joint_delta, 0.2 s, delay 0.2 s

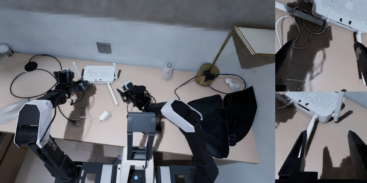R joints 49 126 -76 -42 -11 -8, 431 90 113, 73 61 -31, 65 -76 0, 59. L joints 0 91 -60 1 2 -20, 423 328 141, 68 0 -73, 27 -93 25, 84. Camera -40 11 926, 48 -1 -88, 2 -100 2

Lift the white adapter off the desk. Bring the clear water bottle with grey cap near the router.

R422300628542529506501 L488519340847386375501
